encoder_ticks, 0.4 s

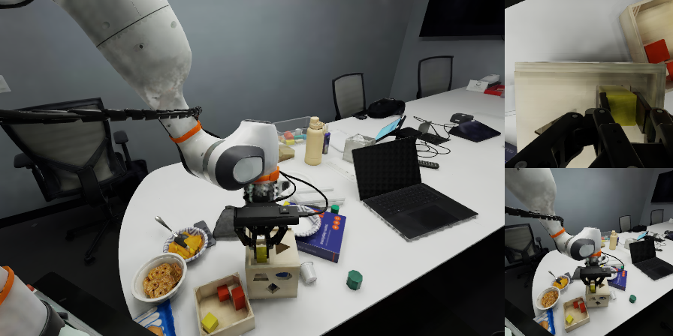R joints -11 19 -19 -139 -6 150 -51, 378 -250 149, -21 -7 -98, -42 91 2, 28. Camera 23 -415 646, 77 38 -51, 42 -91 -5
1926,2264,1835,468,1976,3750,1472,28

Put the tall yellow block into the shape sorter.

1924,2259,1837,461,1975,3751,1474,0
